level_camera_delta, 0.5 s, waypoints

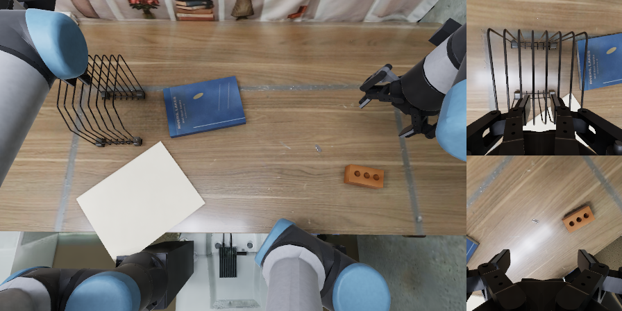R 294 454 196, 0 100 0, 75 0 -66, 85. L -353 509 315, 8 100 1, 100 -8 5, 28. Camera 756, 0 97 26, 100 0 0

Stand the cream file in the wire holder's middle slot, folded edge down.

R500500500 L473495342508489439500
